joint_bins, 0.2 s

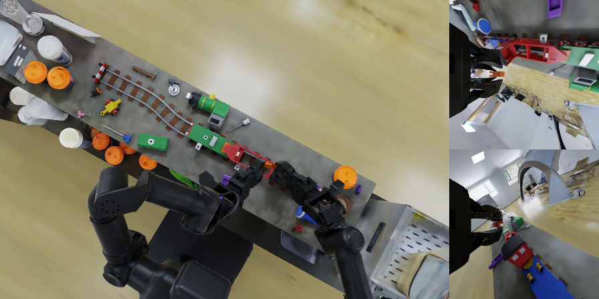R joints -116 -54 119 -100 146 19 -31, 513 -35 206, 22 80 -56, -62 -32 -71, 20. L joints 38 153 57 -129 -70 -36 -42, 492 3 207, 78 -27 -56, 62 33 71, 34. Camera 389 102 1438, 6 4 -100, 52 -85 0

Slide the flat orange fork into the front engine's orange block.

128 128 128 128 128 128 128 0 129 129 128 129 127 128 128 91
